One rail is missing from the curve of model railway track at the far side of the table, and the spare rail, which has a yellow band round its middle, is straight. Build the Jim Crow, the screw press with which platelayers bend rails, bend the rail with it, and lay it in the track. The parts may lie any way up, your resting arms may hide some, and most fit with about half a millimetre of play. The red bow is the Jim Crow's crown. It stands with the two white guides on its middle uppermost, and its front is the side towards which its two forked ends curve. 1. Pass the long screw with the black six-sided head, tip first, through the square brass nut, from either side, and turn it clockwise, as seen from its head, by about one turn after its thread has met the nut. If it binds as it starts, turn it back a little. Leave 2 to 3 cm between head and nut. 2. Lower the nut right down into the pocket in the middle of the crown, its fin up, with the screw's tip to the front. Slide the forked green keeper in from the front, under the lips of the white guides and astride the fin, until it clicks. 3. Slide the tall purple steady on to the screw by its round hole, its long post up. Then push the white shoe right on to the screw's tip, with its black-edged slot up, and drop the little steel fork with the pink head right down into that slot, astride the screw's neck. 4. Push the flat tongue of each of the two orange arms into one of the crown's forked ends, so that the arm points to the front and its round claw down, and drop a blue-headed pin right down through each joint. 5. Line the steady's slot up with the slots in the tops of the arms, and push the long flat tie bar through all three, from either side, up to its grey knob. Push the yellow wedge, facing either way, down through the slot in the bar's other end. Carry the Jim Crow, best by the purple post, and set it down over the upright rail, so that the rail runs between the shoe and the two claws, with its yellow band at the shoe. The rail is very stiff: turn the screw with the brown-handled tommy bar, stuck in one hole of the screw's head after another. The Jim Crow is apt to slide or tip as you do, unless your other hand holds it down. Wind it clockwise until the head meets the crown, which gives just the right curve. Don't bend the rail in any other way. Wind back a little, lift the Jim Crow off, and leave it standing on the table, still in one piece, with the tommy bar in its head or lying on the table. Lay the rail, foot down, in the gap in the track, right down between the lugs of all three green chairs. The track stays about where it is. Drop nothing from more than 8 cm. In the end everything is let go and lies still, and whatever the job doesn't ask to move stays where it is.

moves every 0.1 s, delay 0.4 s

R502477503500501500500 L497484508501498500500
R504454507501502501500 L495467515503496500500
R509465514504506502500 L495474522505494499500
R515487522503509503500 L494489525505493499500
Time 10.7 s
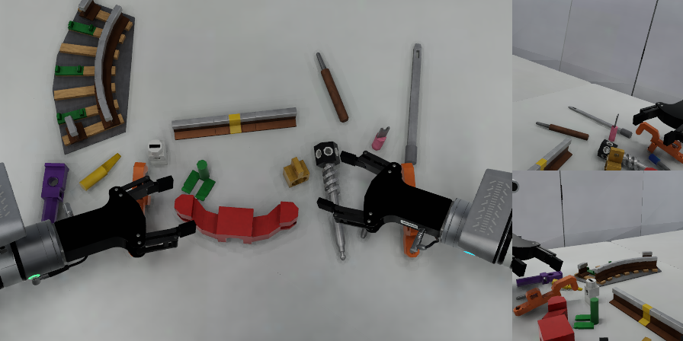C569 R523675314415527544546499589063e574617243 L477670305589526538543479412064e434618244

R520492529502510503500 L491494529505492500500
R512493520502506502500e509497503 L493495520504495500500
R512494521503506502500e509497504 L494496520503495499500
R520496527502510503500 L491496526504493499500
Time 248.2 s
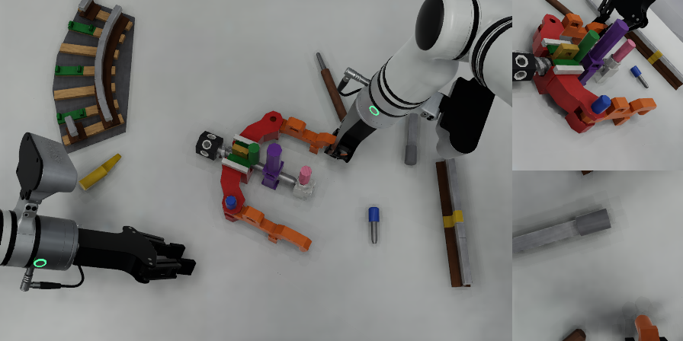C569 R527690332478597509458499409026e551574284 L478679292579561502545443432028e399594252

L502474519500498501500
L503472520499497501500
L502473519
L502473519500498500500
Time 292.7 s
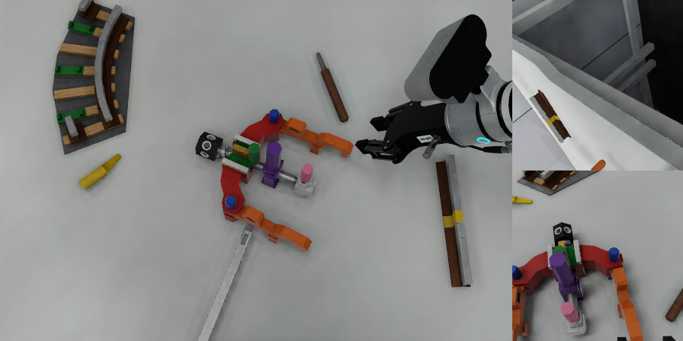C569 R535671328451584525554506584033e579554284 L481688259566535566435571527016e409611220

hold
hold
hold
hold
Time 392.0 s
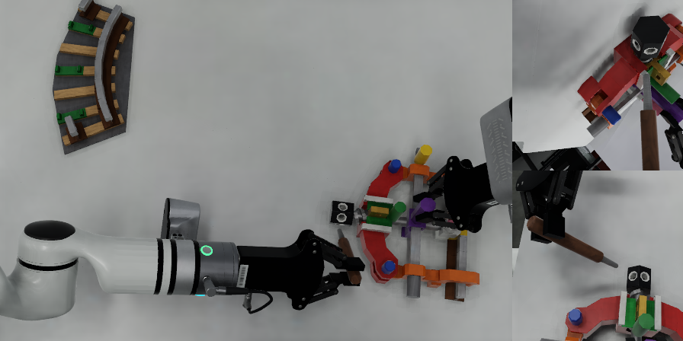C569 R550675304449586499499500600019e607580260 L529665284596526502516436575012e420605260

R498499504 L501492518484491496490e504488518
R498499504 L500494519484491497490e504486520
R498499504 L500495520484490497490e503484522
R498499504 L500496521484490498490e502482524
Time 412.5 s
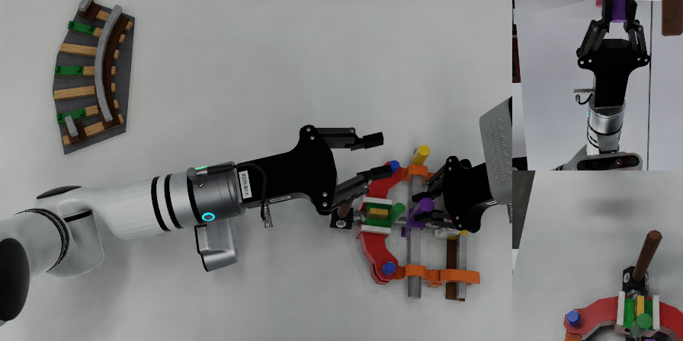C569 R550675304448586499499500600019e607580260 L532633305597481515485498599027e447602270

R499499504
R499499504
R499499504
R499499504
R499499504
R499499504
R499499504
R499499504
R499499504
R499499504 L499503503500499501500e499501499
R499499504 L496509511499496503500e497498502
R499499504 L491517521498492507500e494494506
R499499504 L486525530497489510500e491489510
R499499504 L482529535497488512500e488487511
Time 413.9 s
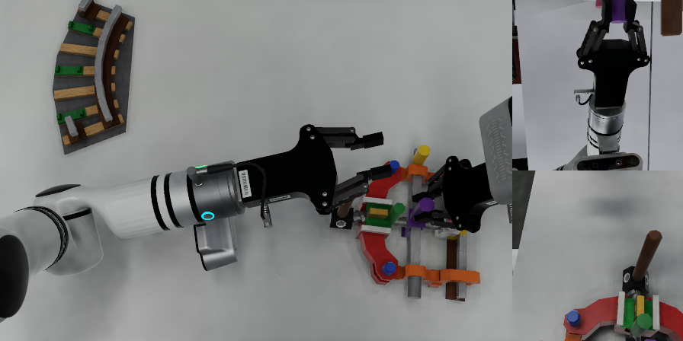C569 R550675304448586499499500600019e607580260 L532633306597481514485498599027e447601271

R499499504 L478532535496487515500e486483513
R499499504 L476534531495487516500e485477516
R499499504 L477531526494489516500e484476515
R499499504 L479528517493491516500e484473514
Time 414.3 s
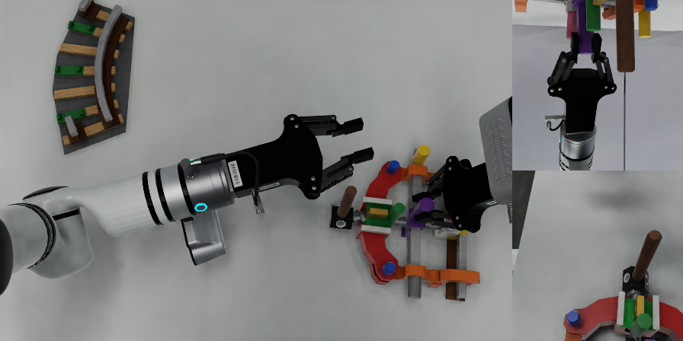C569 R550675304448586499499500600019e607580260 L528641315596492527473499596027e444598274

R499499504 L483522506493495516500e483470514
R499499504 L488515496492498515500e484468513
R499499504 L494507487493501513500e485468511
R499499504 L500500479494504511500e486469508
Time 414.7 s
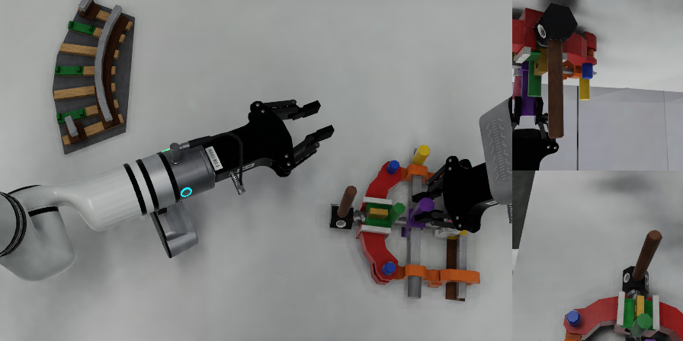C569 R550675304448586499499500600019e607580260 L520654325590513541459498591027e439592278

R499499504 L505494473495506510500e486471506
R499499504 L507489470496508508500e488473504
R499499504 L507487470497508506500e490476503
R499499504 L506487473499508505500e492480501
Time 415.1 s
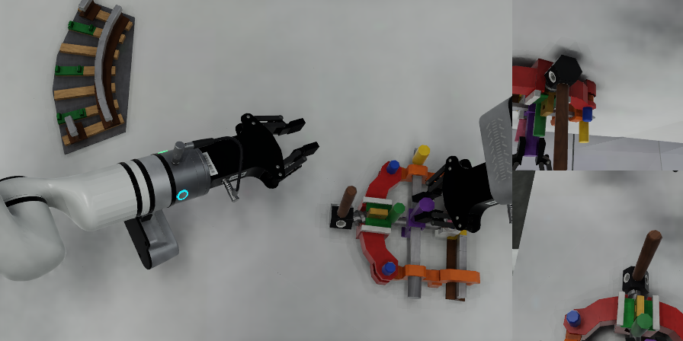C569 R550675304448586499499500600019e607580260 L516661322583538540457499590027e432578283

R499499504 L505489478499506503500e494485501
R499499504 L502493488499504502500e496491500
R499499504 L501497496e498496500
R499499504
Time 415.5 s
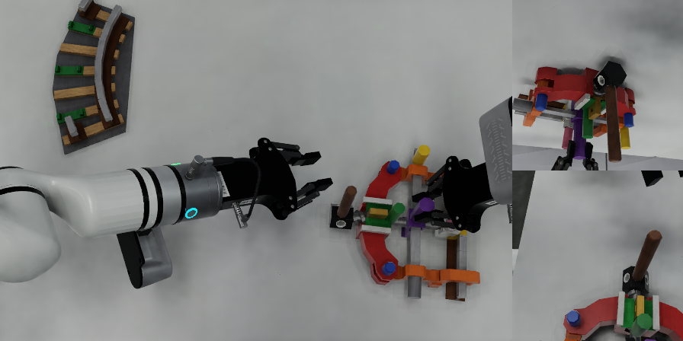C569 R550675304448586499499500600019e607580260 L519657309582549528468500595027e428568285

R499499504
R499499504
R499499504
R499499504
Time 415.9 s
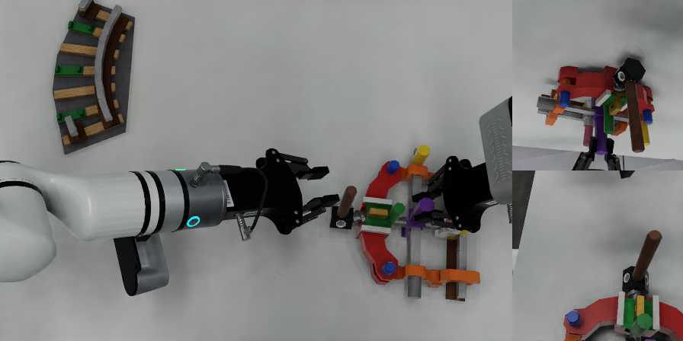C569 R550675304448586499499500600019e607580260 L520654305582551524472500596027e426565285

R499499504
R499499504
R499499504
R499499504
R499499504
R499499504
R499499504
R499499504
R499499504 L504515500500496498500
R499499504 L507527501500493497500
R499499504 L507532497497493497500
R499499504 L511522499498496498500
R499499504 L514515502
R499499504 L514510502499499499500
R499499504 L510509501
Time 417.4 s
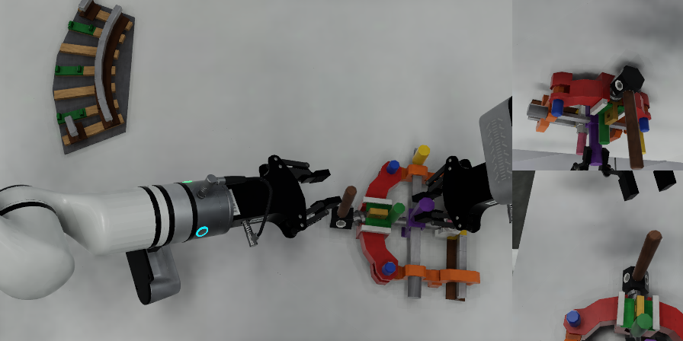C569 R550675304448586499499500600019e607580260 L522661306582549529467500594027e427572284

R499499504 L508507500
R499499504 L507506501
R499499504 L507504501
R499499504 L506504501
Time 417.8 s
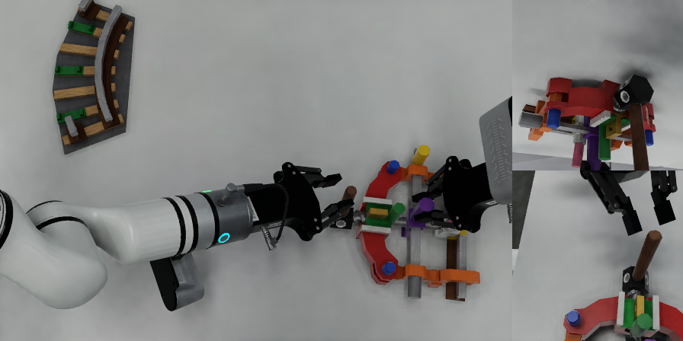C569 R550675304448586499499500600019e607580260 L526666307582548531464502593027e431579283

R499499504 L507503500
R499499504 L507504500
R499499504 L505503500
R499499504 L502501500500500500473
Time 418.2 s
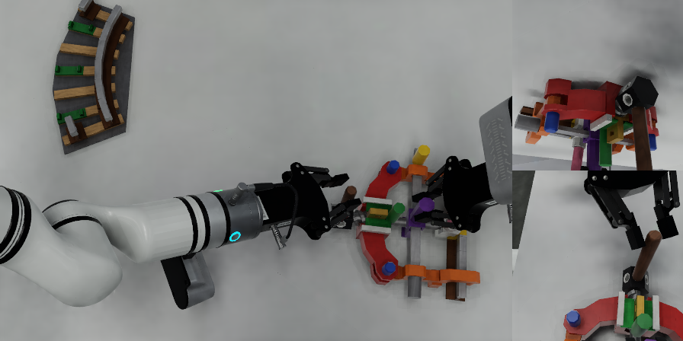C569 R550675304448586499499500600019e607580260 L529668308582548531463502593027e434582282

R499499504 L501500499500500500473
R499499504 L500500499500500500485
R499499504 L500501500500500500488
R499499504 L500501500500500500488
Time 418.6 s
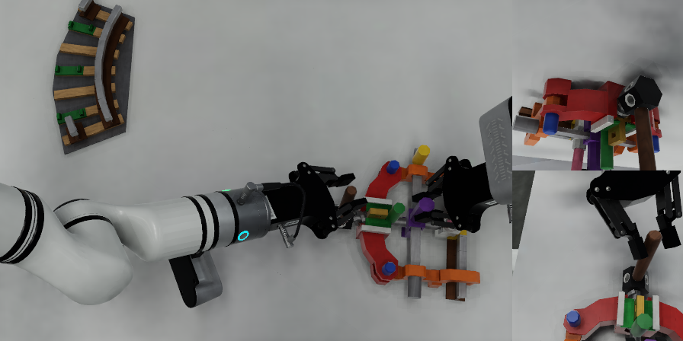C569 R550675304448586499499500600019e607580260 L530669308582548531464502593027e435583282

R499499504 L500500500500500500488
R499499504
R499499504
R499499504
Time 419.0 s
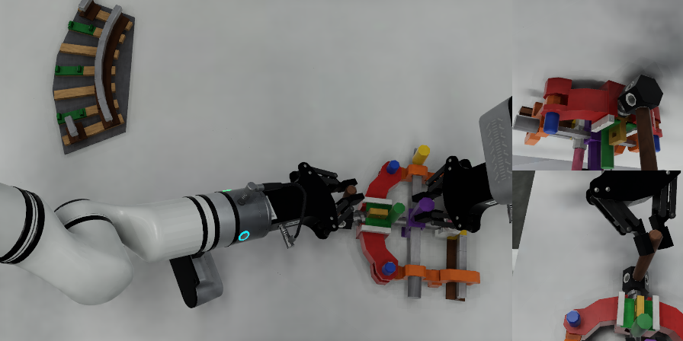C569 R550675304448586499499500600019e607580260 L531669308582548531464502593013e435583282

R499499504
R499499504
R499499504
R499499504
R499499504
R499499504
R499499504
R499499504
R499499504
R499499504
R499499504 L500501495507505500490
R499499504 L501502491513510500490
R499499504 L500503488514512500490
R499499504 L500503488515512500490
R499499504 L499504488515512500490
R499499504 L499504488515512501490
R499499504 L499505488515512502490
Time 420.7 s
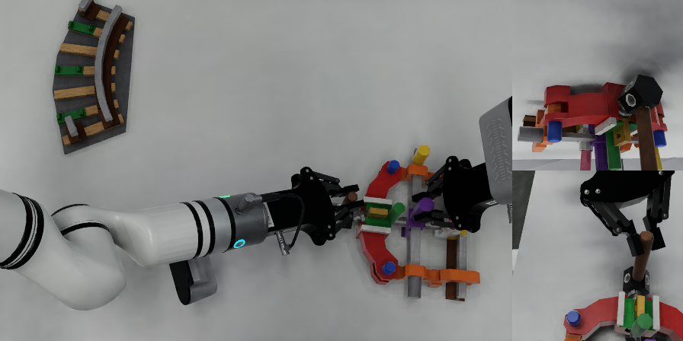C569 R550675304448586499499500600019e607580260 L531669306585545529473491596013e436585281

R499499504 L498506488515511503490
R499499504 L498507488516511503490
R499499504 L498507488515511504490
R499499504 L499508489515511505490
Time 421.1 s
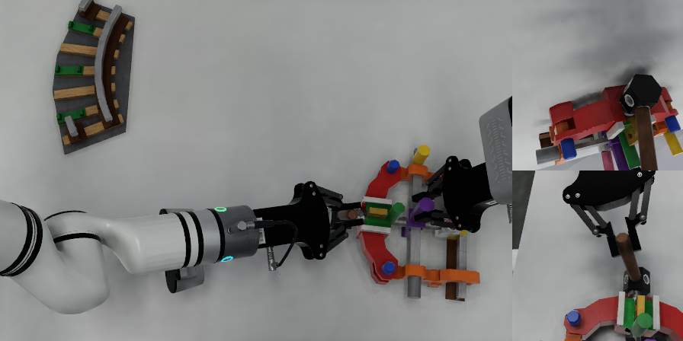C569 R550675304448586499499500600019e607580260 L531670301589539522490469595013e436588280

R499499504 L499509489515510505490
R499499504 L499510490516510505490
R499499504 L498510490515509506490
R499499504 L498511491515509507490
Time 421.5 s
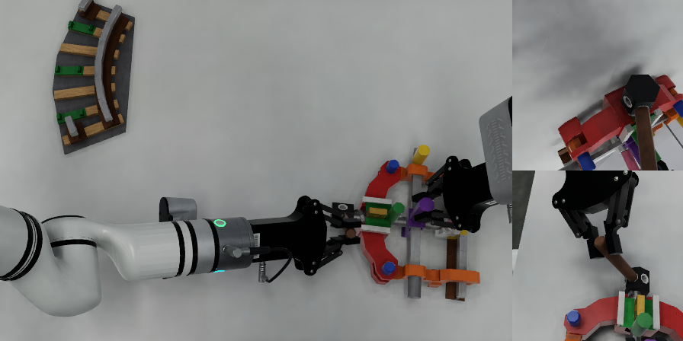C569 R550675304448586499499500600019e607580260 L530672296591539517506448585013e437589279

R499499504 L498511492515508507490
R499499504 L498511492516508508490
R499499504 L498512493515507508490
R499499504 L498512494515506508490
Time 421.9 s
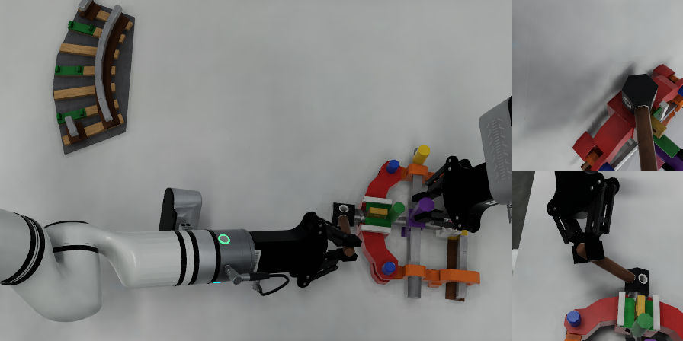C569 R550675304448586499499500600019e607580260 L530675292590542513522431569013e437590279

R499499504 L498512495515505508490
R499499504 L498508496509503506490
R499499504 L499504496505501504490
R499499504 L498495493498499499490
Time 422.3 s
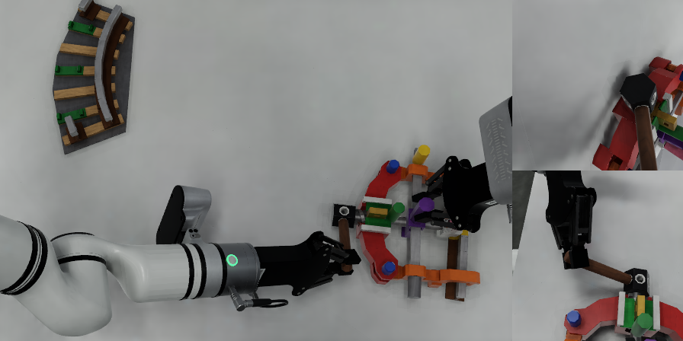C569 R550675304448586499499500600019e607580260 L530679289587548513536421549013e437590279

R499499504 L498486489490496495490
R499499504 L497483485492497496490
R499499504 L496483482495498498490
R500499504 L496483490492496496490
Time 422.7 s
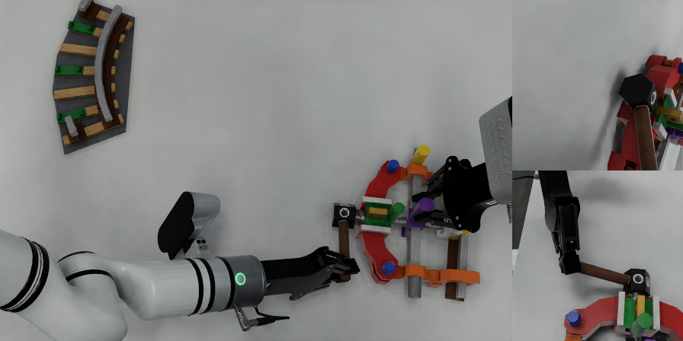C569 R550675304448586499499500600019e607580260 L529682286583553517546418535013e434591278

R500499504 L498482499488494494490
R499499504 L499483509487493494490
R499499504 L501484512485493493490
R499499504 L502485516486492493490
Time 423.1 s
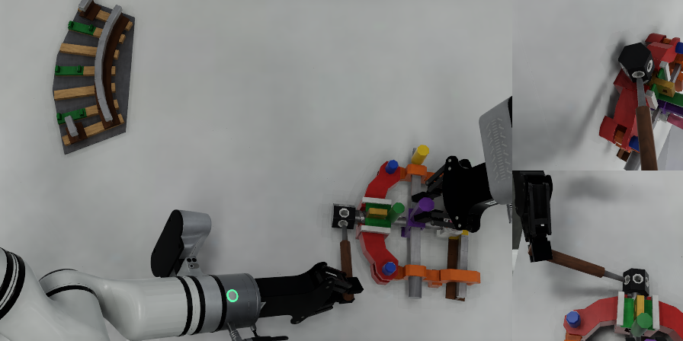C569 R550675304448586499499500600019e607580260 L529676279585551514541419543013e430589278

R499499504 L501487516487492494490
R500499504 L502487516486492495490
R500499504 L502488517486491495490
R499499504 L502489517487490496490
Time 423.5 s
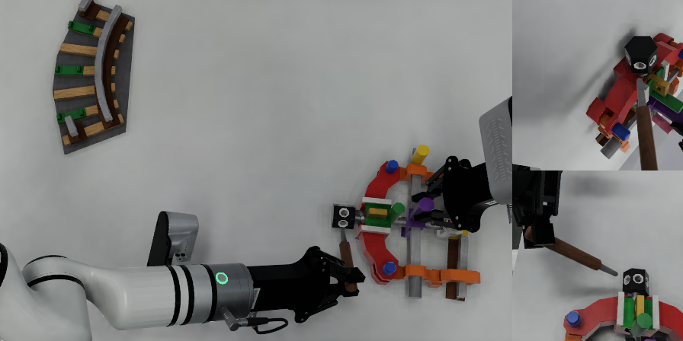C569 R550675304448586499499500600019e607580260 L529669281588545512527429565013e428587279

R499499504 L501490518486490496490
R500499504 L501491518485489496490
R500499504 L502491520487489497490
R499499504 L502492519485489498490
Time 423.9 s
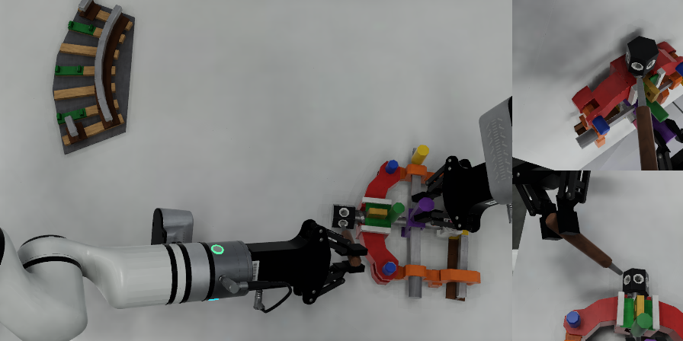C569 R550675304448586499499500600019e607580260 L530663287590540515510445583013e428584280

R499499504 L502494519485489499490
R500499504 L502495518487489499490
R500499504 L501497516489491500490
R499499504 L501498513491493500490
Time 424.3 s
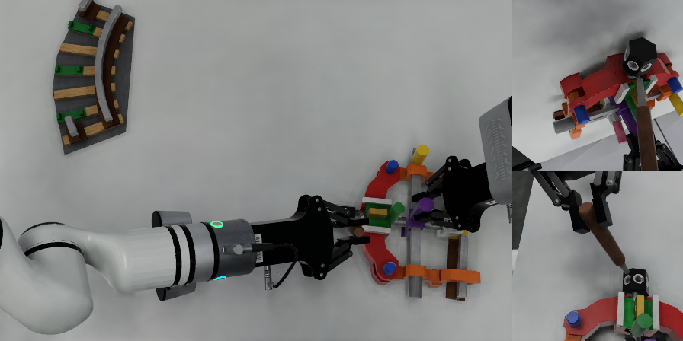C569 R550675304448586499499500600019e607580260 L531660295590539521493465594013e428582281

R499499504 L501499511493494500490
R500499504 L501501508494495500490
R500499504 L500502507495496501490
R499499504 L501501507495496501490
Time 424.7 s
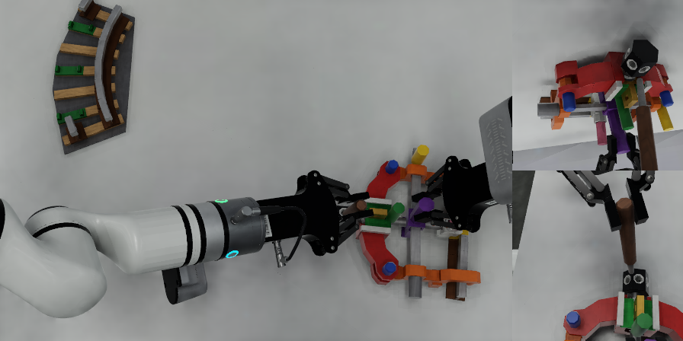C569 R550675304448586499499500600019e607580260 L531658300587542526480482596013e428580282

R499499504 L501501508495496500490
R500499504 L501501507496496500490
R500499504 L500501504
R499499504
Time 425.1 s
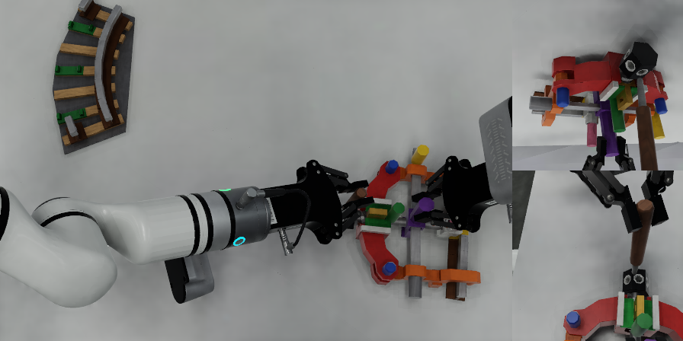C569 R550675304448586499499500600019e607580260 L532659304584546528473492596013e429578283

R499499504
R500499504
R500499504
R499499504
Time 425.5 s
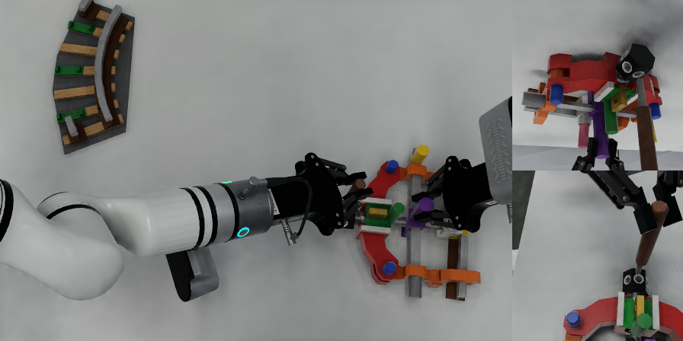C569 R550675304448586499499500600019e607580260 L531659307583547530468496595013e429578283

R499499504
R500499504
R500499504
R499499504
R499499504
R500499504
R500499504
R499499504 L500501504497497500490
R499499504 L500502508494494499490
R500499504 L501501508494494499490
R500499504 L500502507495494499490
R499499504 L500501507495494499490
R499499504 L500501507494495500490
R500499504 L500501506495496500490
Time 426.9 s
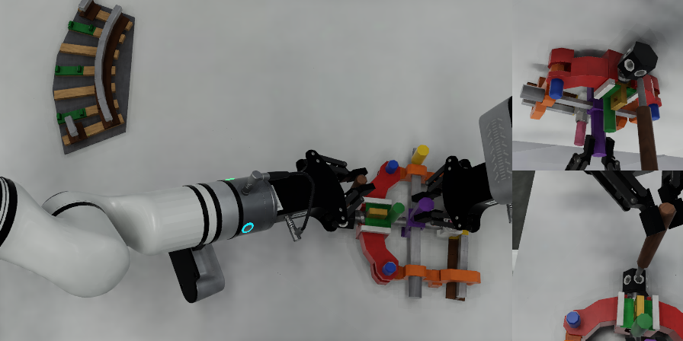C569 R550675304448586499499500600019e607580260 L532659308582548531464501593013e430578283

R500499504 L499500504
R500499504 L499500502
R499499504
R499499503
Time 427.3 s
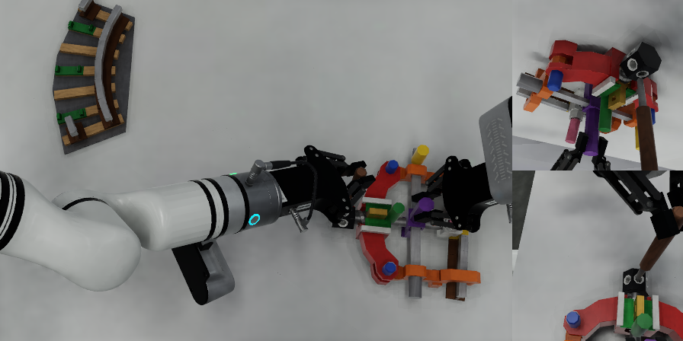C569 R550675304448586499499500600019e607580260 L532660310580550533457508590013e431578283

R500499504
R500499504
R500499504
R500499504
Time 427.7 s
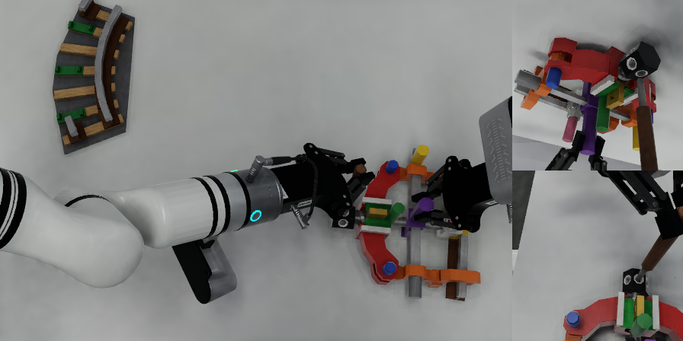C569 R550675304448586499499500600019e607580260 L532660311579550534455510589013e431577284

R500499503
R500499504
R499499504
R500499503
R500499504
R500499504 L500501501
R500499503 L500502501
R500499504 L500503501
R500499504 L500504499
R500499503 L501505498
R500499503 L501507498
R499499503 L501505499
R500499503 L500505498
R500499503 L500506499
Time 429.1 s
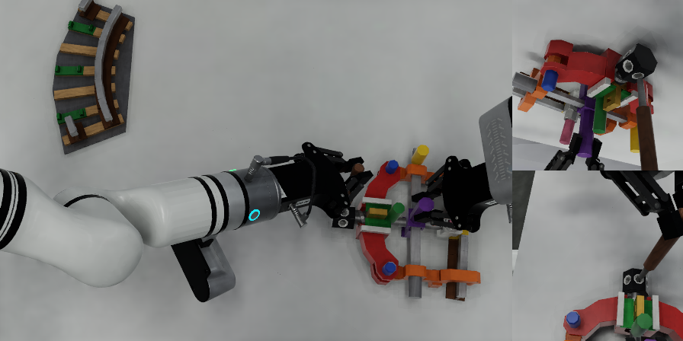C569 R550675304448586499499500600019e607580260 L532661312579550534455510589013e431578283

R500499503 L501505499
R500499503 L501503499
R500499503
R500499503
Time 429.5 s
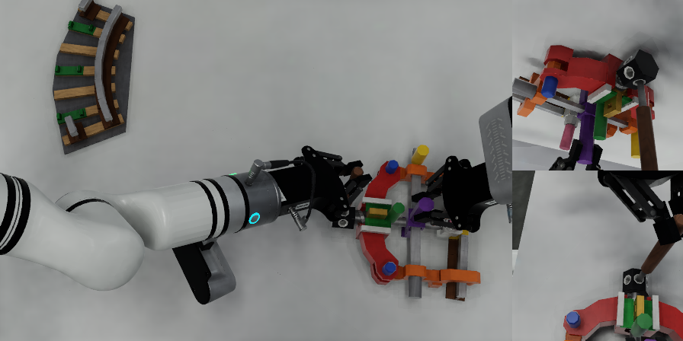C569 R550675304448586499499500600019e607580260 L532663311579550534455510589013e431580283

R500499503
R499499503
R499499503
R500499503
R500499503
R500499502
R500499502
R500499502
hold
L500506499
L500513498
L500515495502502500490
L500514492505504499490
L499508489510508499490
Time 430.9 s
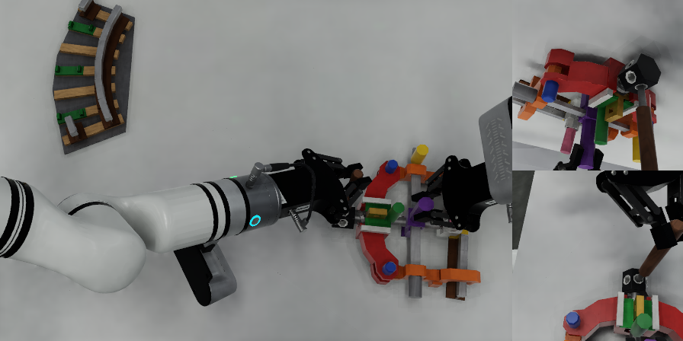C569 R549675304448586499499500600019e607580260 L532664311579550534455510589013e431581282

L500503486514511498490
L499502486515512499490
L499503485515513500490
L499504485516513501490
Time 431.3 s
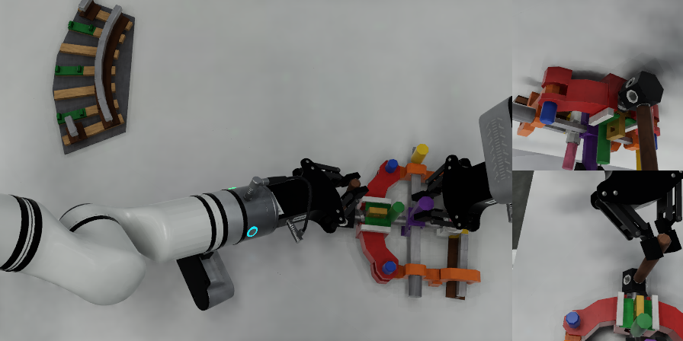C569 R550675304448586500499500600019e607580260 L532669310581548534458507590013e432587280

L499505485516513501490
L499506485515512502490
L499506485515512503490
L498507486515512504490
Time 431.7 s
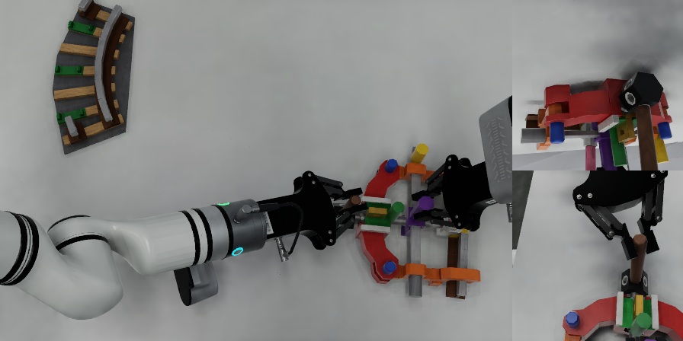C569 R550675304448586500499500600019e607580260 L532669305587539529475485596013e432590278

L498508486516512504490
L498509487516512505490
L498510487516511505490
L498511488516511506490
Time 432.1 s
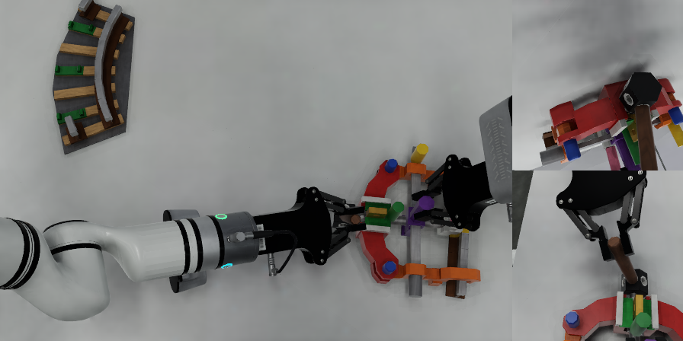C569 R550675304448586500499500600018e607580260 L532670300591535523490466593013e433593277

L498511489515510507490
L498512489516510508490
L498512490516509508490
L497513491515508508490
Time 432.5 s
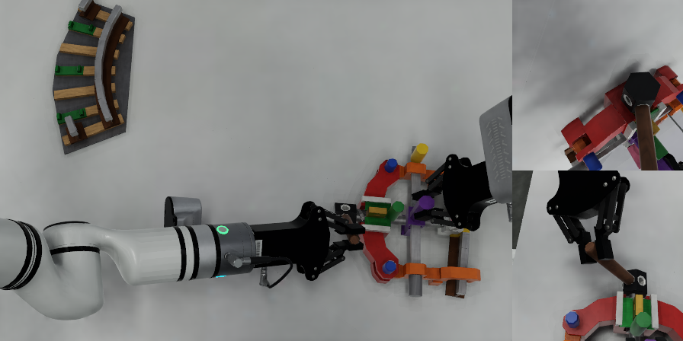C569 R550675305448586500499500600018e607580260 L531673294592536516509442581013e435593276

L497513492515508509490
L497513492515507509490
L497513493515506509490
L497511494513504508490
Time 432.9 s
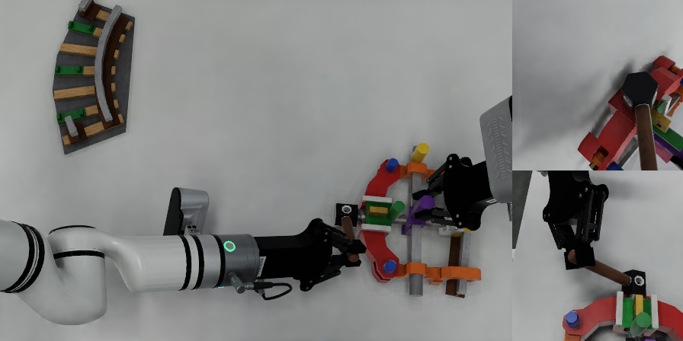C569 R550675305448586500499500600018e607580260 L531677290590542512526426562013e434593276

L497510494510503507490
L497499493499499501490
L497488491489496495490
L496484486491498496490
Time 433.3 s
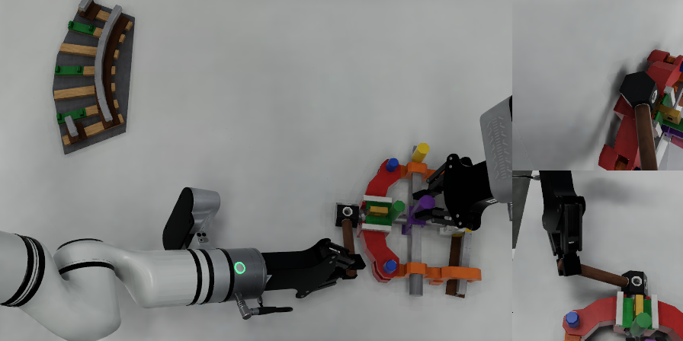C569 R550675305449586500499500600018e607580260 L531681287585550514541418539013e432594275

L496483483495499498490
L496482487492496496490
L495482493490494495490
L497483504488493494490
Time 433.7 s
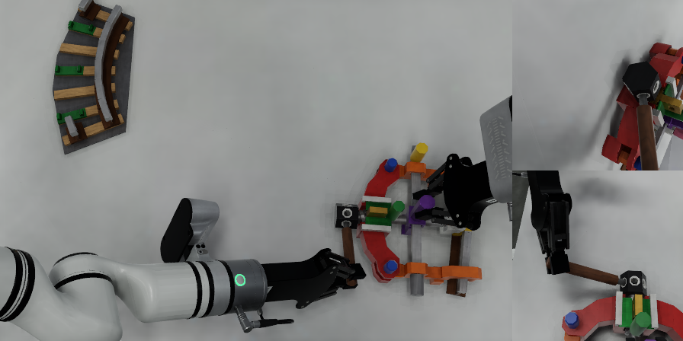C569 R550675305449586500499500600018e607580260 L531679283586550514540419543013e428595274

L499484511485492493490
L500485515486493493490
L501485515486492493490
L501487516486492494490
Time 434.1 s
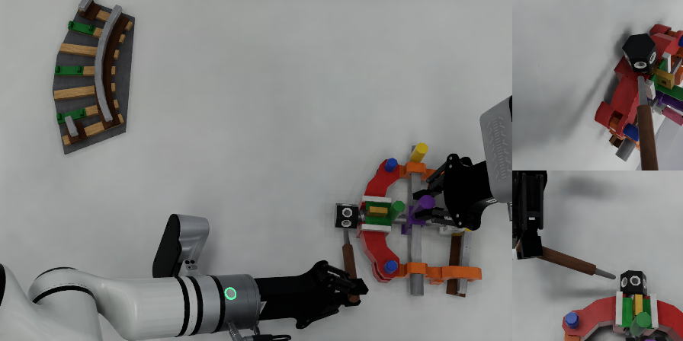C569 R550675305449586500499500600018e607580260 L530672279588546512532423556013e423593273

L501488516486491495490
L501489517487491496490
L502489517485490495490
L502489518485489496490
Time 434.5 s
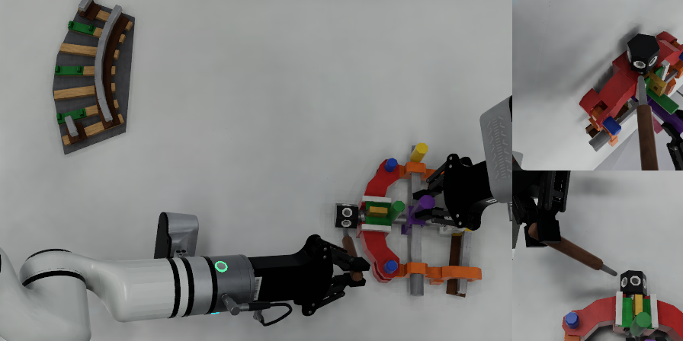C569 R550675305449586500499500600018e607580260 L530666284591539514516437576013e424589276

L501490520486489497490
L501493519485489497490
L501494519485488498490
L501495517486489499490
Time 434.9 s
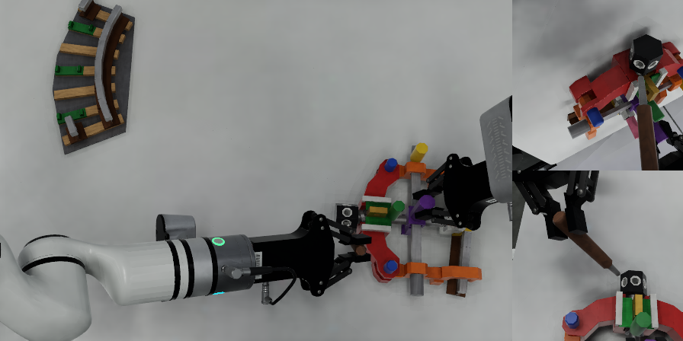C569 R550675305449586500499500600018e607580260 L531662290591536518500455589013e425587277

L500497515488491500490
L500498512491493500490
L500498506496496500490
L500500505496497500490
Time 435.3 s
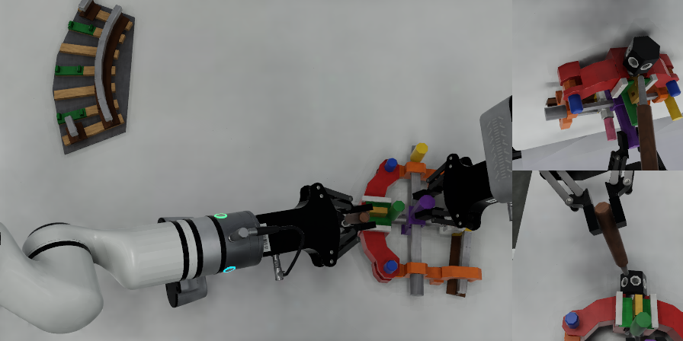C569 R550675305449586500499500600018e607580260 L532659298589538526483476596013e424586278

L500501507495496500490
L500502508496496501490
L500502507495496501490
L501501506495496500490
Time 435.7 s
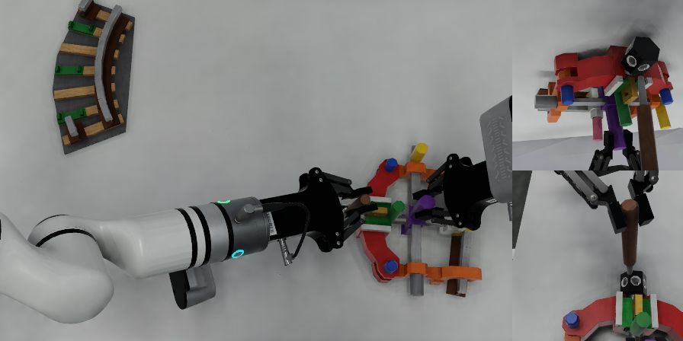C569 R550675305449586500499500600018e607580260 L532658302587540529474487596013e424585279

L501501505495496500490
L501501502497498500490
hold
hold
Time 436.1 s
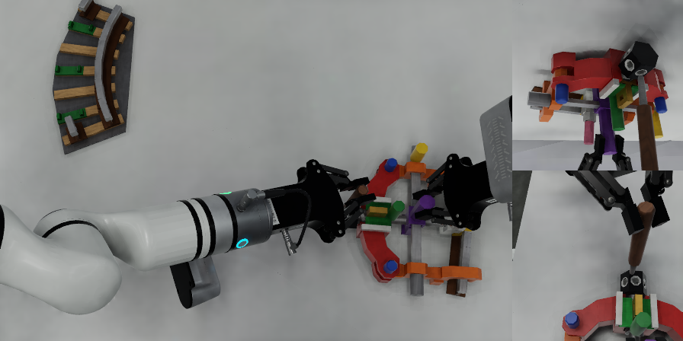C569 R550675305449586500499500600018e607580260 L532659305585543531469493595013e425584279

hold
hold
L501500503499498499490
L501500506497496498490
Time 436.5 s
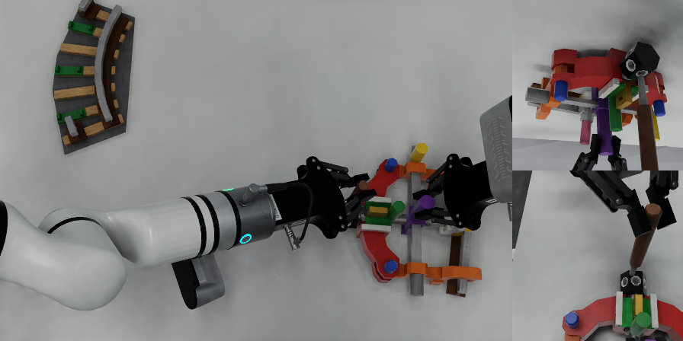C569 R550675305449586500499500600018e607580260 L532659306584544532466497594013e425584279

L500501507496495498490
L499502507496495498490
L500501507496495498490
L500501504498497499490
hold
